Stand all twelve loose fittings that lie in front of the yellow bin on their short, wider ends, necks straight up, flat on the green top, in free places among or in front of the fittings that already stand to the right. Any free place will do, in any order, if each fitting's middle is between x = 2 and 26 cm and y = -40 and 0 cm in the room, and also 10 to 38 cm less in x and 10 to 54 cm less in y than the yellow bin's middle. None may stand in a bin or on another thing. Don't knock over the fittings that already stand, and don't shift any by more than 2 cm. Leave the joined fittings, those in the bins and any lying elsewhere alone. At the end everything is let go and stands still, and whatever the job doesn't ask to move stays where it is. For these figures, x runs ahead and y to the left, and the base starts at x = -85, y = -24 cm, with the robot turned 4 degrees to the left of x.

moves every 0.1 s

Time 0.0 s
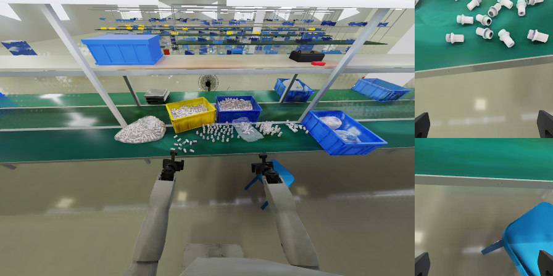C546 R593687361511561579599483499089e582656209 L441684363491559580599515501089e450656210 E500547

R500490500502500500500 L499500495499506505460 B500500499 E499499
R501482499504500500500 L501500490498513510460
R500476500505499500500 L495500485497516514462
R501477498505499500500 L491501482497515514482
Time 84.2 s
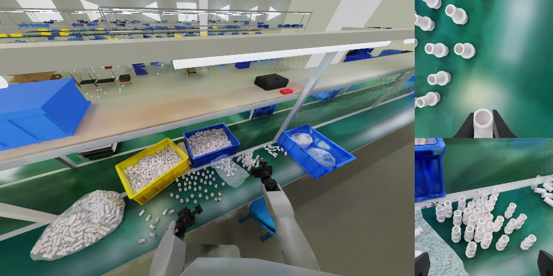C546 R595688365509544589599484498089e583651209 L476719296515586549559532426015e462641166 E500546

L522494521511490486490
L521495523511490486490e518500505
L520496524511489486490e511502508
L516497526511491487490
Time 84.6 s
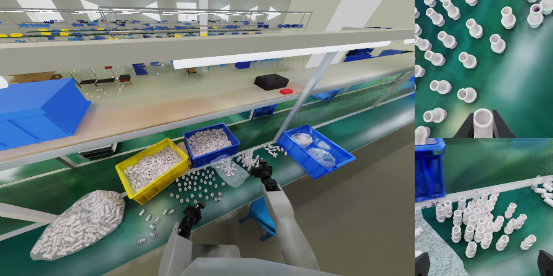C546 R595688365509544589599484498089e583651209 L486718305524573564575528440015e470641167 E500546

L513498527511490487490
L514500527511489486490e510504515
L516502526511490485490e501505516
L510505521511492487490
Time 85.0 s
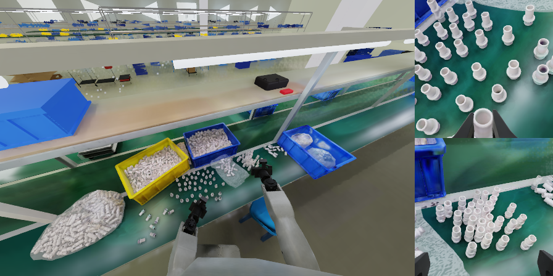C546 R595688365509544589599484498089e583651209 L494718315528556578587519455015e474643172 E500546

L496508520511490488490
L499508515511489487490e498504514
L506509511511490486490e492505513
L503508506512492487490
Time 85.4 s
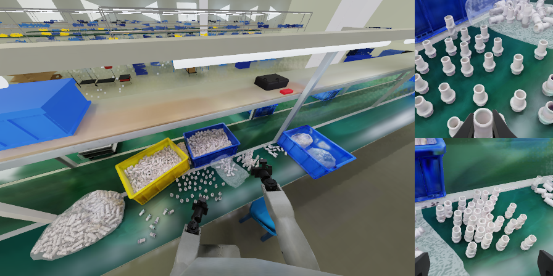C546 R595688365509544589599484498089e583651209 L496721320526537589595506470015e474645178 E500546

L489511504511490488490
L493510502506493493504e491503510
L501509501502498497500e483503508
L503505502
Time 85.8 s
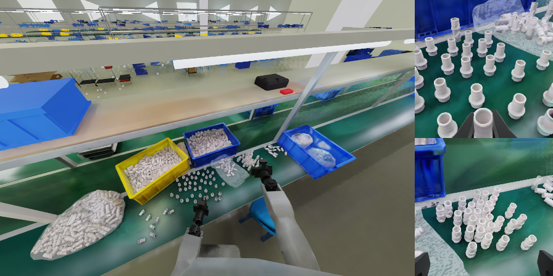C546 R595688365509544589599484498089e583651209 L497725320524528593597498476015e472647181 E500546

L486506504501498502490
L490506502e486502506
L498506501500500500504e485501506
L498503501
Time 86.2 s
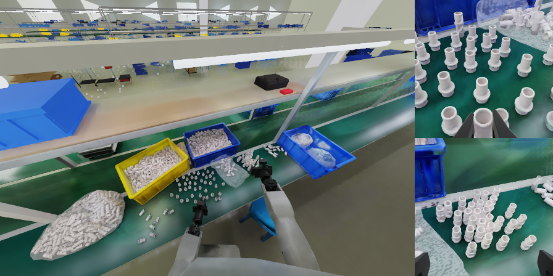C546 R595688365509544589599484498089e583651209 L496728321523529593597498477015e468648183 E500546

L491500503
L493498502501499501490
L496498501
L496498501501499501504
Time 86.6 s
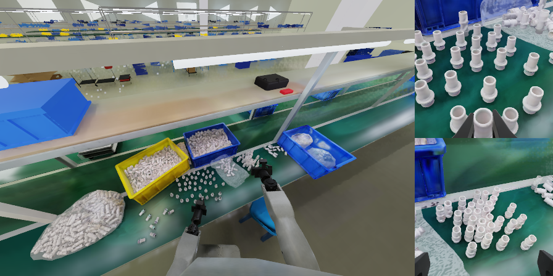C546 R595688365509544589599484498089e583651209 L494728321522529593597499477015e467648184 E500546

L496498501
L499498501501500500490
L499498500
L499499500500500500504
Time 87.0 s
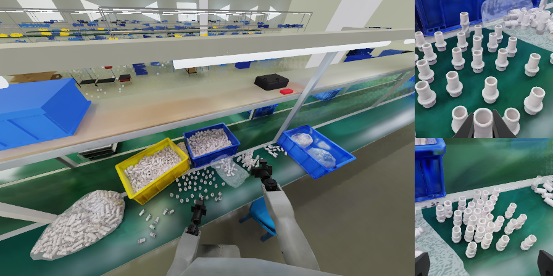C546 R595688365509544589599484498089e583651209 L493728321522528593597500478015e467648184 E500546

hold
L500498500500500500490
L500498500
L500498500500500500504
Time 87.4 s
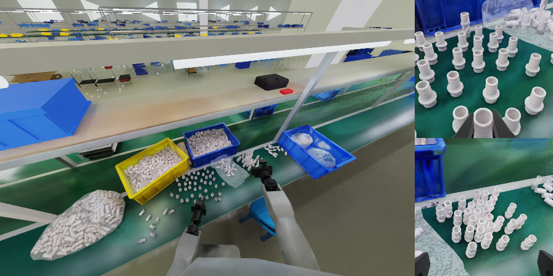C546 R595688365509544589599484498089e583651209 L493728321521528594597500478015e467648184 E500546

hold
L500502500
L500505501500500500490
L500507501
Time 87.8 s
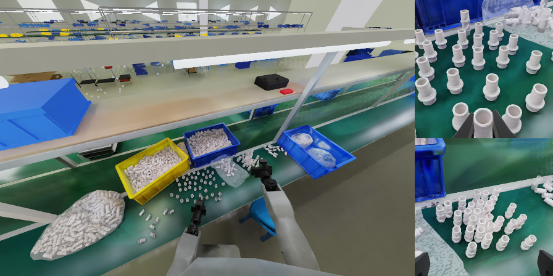C546 R595688365509544589599484498089e583651209 L493730321521529593597500478015e467648184 E500546

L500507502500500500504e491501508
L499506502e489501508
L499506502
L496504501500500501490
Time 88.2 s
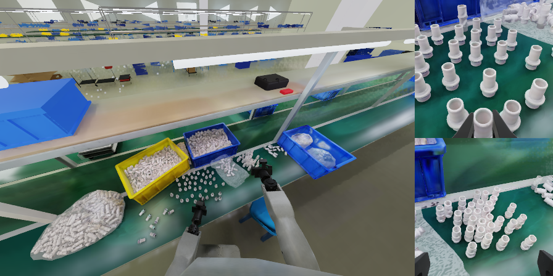C546 R595688365509544589599484498089e583651209 L494732322522528593597500477015e465649187 E500546

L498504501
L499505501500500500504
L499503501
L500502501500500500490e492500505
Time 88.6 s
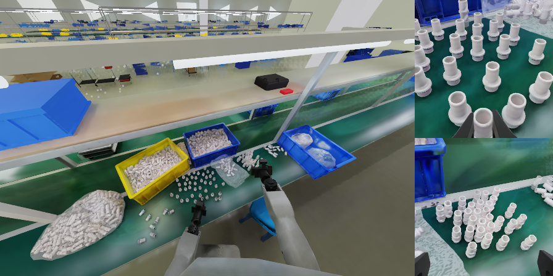C546 R595688365509544589599484498089e583651209 L493734322522529593597500478015e465649188 E500546

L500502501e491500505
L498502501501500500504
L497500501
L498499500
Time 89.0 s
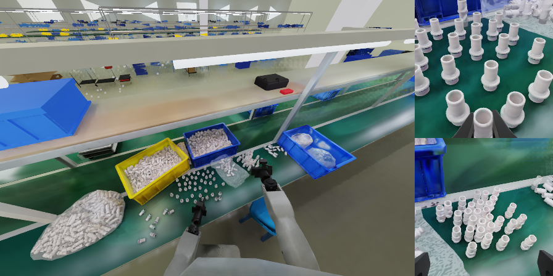C546 R595688365509544589599484498089e583651209 L494735322522528593597500477015e463649189 E500546

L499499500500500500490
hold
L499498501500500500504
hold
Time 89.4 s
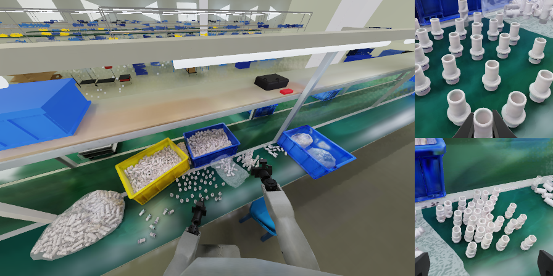C546 R595688365509544589599484498089e583651209 L493735322522528593597500477015e463649189 E500546

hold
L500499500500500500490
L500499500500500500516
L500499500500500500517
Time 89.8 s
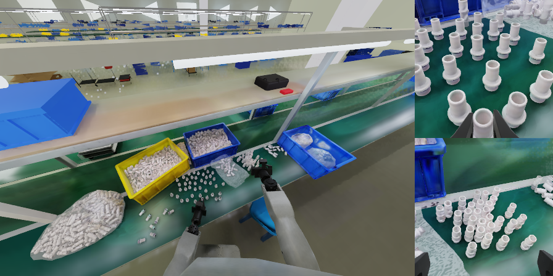C546 R595688365509544589599484498089e583651209 L493735322522528593597500477022e463649189 E500546

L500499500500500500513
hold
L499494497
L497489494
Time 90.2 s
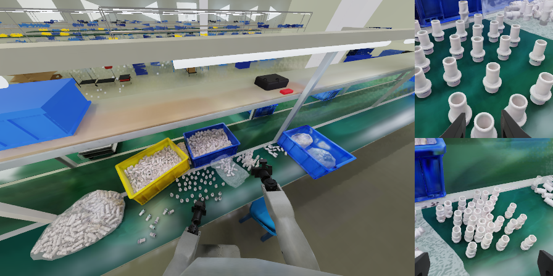C546 R595688365509544589599484498089e583651209 L493734322522527594597500477029e463649188 E500546

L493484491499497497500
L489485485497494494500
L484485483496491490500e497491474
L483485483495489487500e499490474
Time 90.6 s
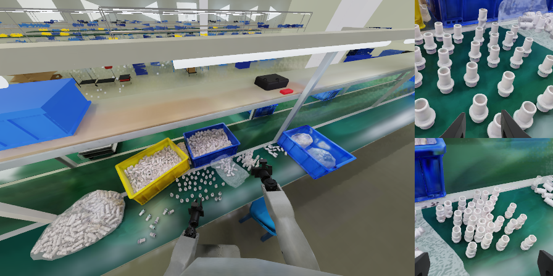C546 R595688365509544589599484498089e583651209 L487728318515529595599489488029e462647181 E500546

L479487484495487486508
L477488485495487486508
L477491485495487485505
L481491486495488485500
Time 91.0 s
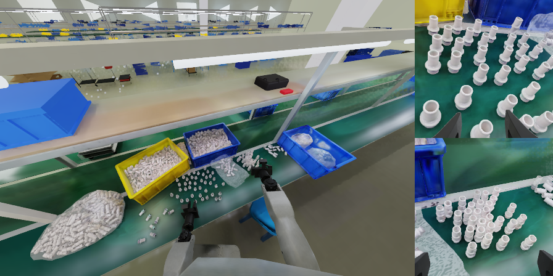C546 R595688365509544589599484498089e583651209 L475724313503534594595469508036e463644173 E500546

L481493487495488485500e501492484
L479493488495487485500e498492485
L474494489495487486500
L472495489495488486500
